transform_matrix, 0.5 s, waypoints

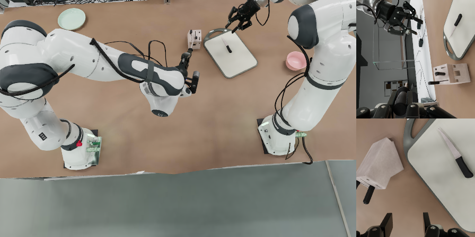R 528 -324 194, -15 58 -80, -30 -80 -52, 45. L 314 -73 278, 90 -42 -16, -15 6 -99, 16. Camera -286 18 1078, 33 -2 -94, -7 -100 0
right matrix: 0.940 -0.303 -0.154 0.528 -0.162 -0.797 0.582 -0.324 -0.299 -0.522 -0.799 0.194; gripper: 0.045
left matrix: -0.421 -0.145 0.895 0.314 -0.907 0.064 -0.417 -0.073 0.003 -0.987 -0.159 0.278; gripper: 0.016

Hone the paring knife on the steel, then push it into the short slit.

right matrix: 0.989 0.139 0.051 0.531 0.132 -0.984 0.116 -0.354 0.066 -0.108 -0.992 0.089; gripper: 0.044
left matrix: -0.420 -0.145 0.896 0.314 -0.907 0.064 -0.415 -0.073 0.003 -0.987 -0.159 0.278; gripper: 0.000
